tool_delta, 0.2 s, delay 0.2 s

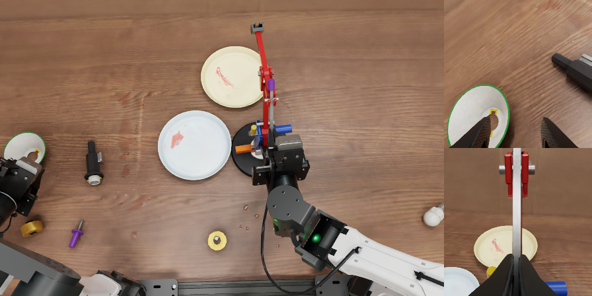R 88 698 264, -11 14 98, 99 0 11, 5. L -427 797 223, 16 57 81, 82 37 -43, 37. Camera 917, -1 95 32, 100 1 0

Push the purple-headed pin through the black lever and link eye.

R500500500500500500495 L440570426503477469501
